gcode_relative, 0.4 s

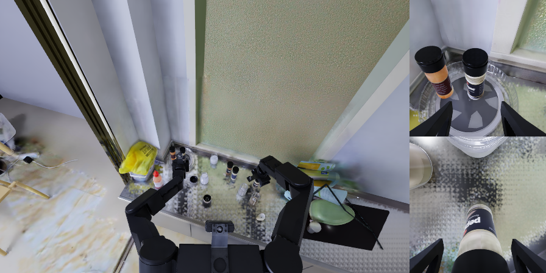R 518 -308 71, -3 5 -100, 91 41 -1, 69. L 638 186 130, 92 -1 -40, 0 -100 1, 50. Camera -110 68 1275, 64 -2 -77, 0 -100 3

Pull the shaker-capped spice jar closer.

T1 G91 G1 X0.4 Y-1.2 Z0.3 A0.0 B0.0 C0.0 S69.3
T2 G91 G1 X0.0 Y0.0 Z0.0 A0.0 B0.0 C0.0 S51.5
